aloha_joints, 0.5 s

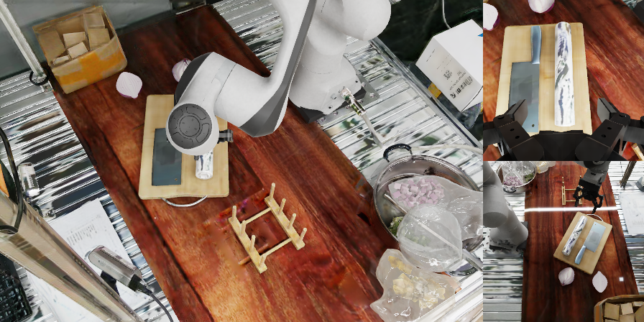R joints 18 2 3 -138 -22 117 108, 391 73 179, -22 -43 -87, -88 47 -1, 85. Camera 578 556 1000, -25 -41 -88, -87 49 2
[0.312, 0.043, 0.045, -2.412, -0.376, 2.038, 1.880, 1.00]

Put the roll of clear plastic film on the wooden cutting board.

[0.313, 0.044, 0.047, -2.404, -0.369, 2.024, 1.875, 1.00]
